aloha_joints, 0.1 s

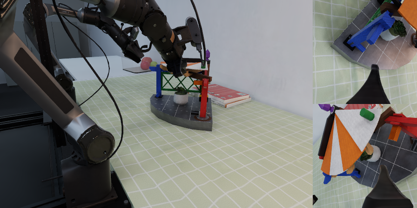R joints 14 60 -44 40 27 11, 300 -151 234, 67 46 -58, -15 -69 -71, 40. L joints -7 69 -54 -35 46 7, 302 176 217, 55 -45 -70, -10 -87 48, 49. Camera -46 -676 337, 42 84 -34, 89 -45 0
[-0.115, 1.199, -0.938, -0.609, 0.799, 0.117, 0.49, 0.244, 1.055, -0.765, 0.700, 0.475, 0.194, 0.40]

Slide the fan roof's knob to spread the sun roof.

[-0.115, 1.199, -0.938, -0.609, 0.799, 0.117, 0.50, 0.264, 1.048, -0.766, 0.734, 0.489, 0.195, 0.40]
